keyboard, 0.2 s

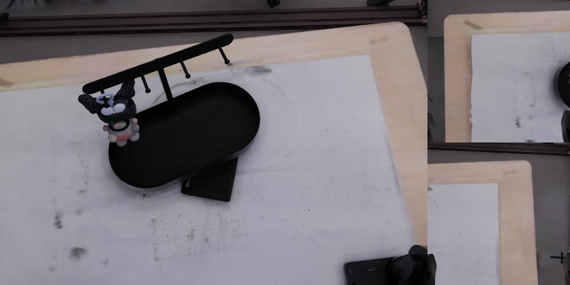R 348 382 224, -6 87 50, 100 1 10, 98. L -356 387 138, -6 88 47, 99 1 11, 98. Camera 696, 0 96 27, 100 0 0

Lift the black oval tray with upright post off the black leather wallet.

R> a9 f5 s3 e1 L> d9 f6 i1 e2 l1 x40
